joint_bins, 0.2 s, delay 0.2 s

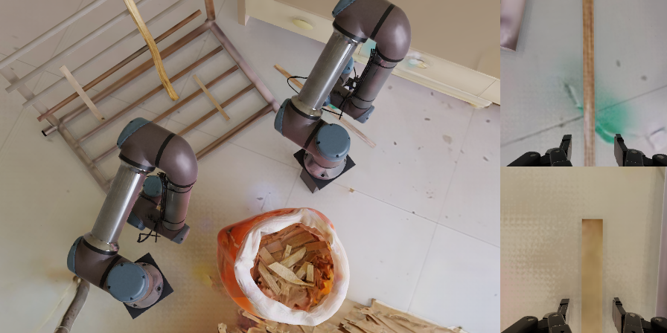R joints 208 -23 139 -206 -90 23, -264 -171 14, 0 0 -100, -100 -9 0, 50. L joints 200 -45 150 -196 -90 99, -228 623 124, 0 0 -100, -21 98 0, 50. Camera 278 -132 2172, -21 15 -97, 57 82 0

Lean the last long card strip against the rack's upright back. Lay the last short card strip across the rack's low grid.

128 128 128 129 128 128 145 129 140 122 123 128 129 146
